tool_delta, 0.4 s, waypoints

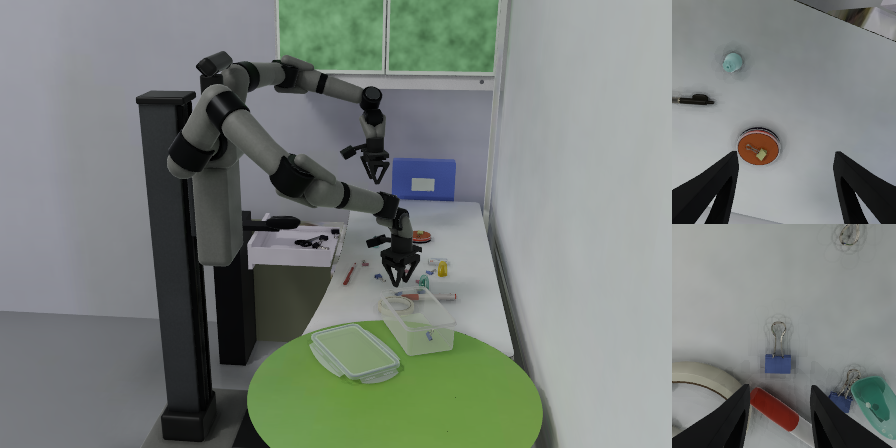R 173 780 1696, 0 100 1, 70 -1 72, 38. L 123 619 2125, 1 100 0, -24 0 97, 60. Camera 815, 0 34 94, 100 0 0

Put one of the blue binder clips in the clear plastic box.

R503498530501499501501 L500500500500500500501
